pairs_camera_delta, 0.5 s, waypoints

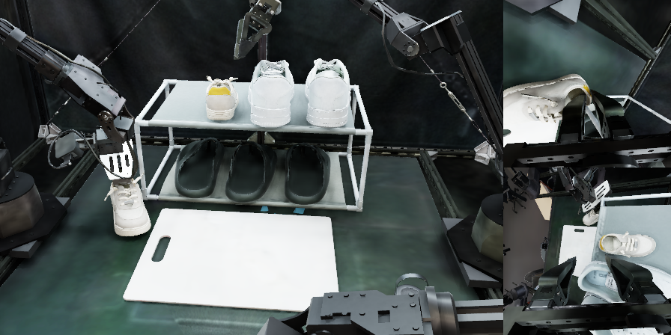R -24 -221 936, -50 86 8, -13 -17 98, 60. L -281 27 1054, -13 60 79, -27 -79 55, 7. Camera 582, 1 -88 -48

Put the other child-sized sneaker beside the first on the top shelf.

R: position x=+0 y=+1 z=+0 rotation rx=+0.0 ry=+0.0 rz=-0.1 grip=+1 | L: position x=-1 y=-31 z=-37 grip=-7
